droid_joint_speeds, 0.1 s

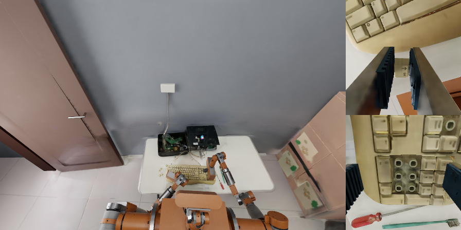R joints 133 -85 -115 -76 22 114 -66, 447 -206 76, 0 0 -100, 100 1 0, 70. L joints -92 -113 140 -97 27 111 -18, 378 87 74, 20 8 -98, -38 -91 -15, 13. Camera -105 76 1374, 70 3 -71, 5 -100 0

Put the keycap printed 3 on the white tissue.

[0.00, 0.00, 0.00, 0.00, 0.00, 0.00, 0.00, 0.20, -0.31, -0.17, 0.01, 0.59, -0.79, 0.10, 0.86, 0.92]
